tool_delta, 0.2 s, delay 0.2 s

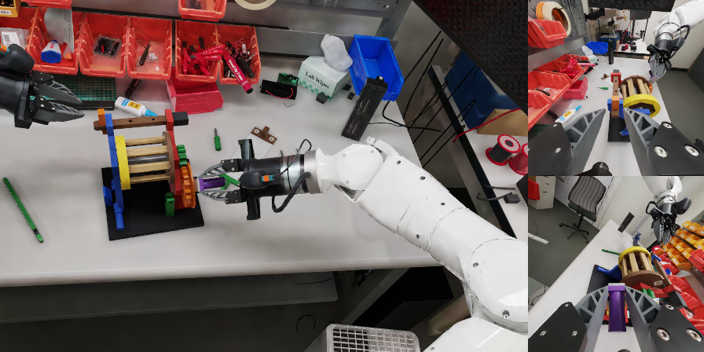R 20 697 491, -89 44 6, -23 -57 79, 23. L -228 633 580, 83 50 23, 28 -3 -96, 26. Camera 858, 15 79 60, 98 -18 0

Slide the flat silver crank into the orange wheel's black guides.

R493499503500500500477 L500500500500500500499
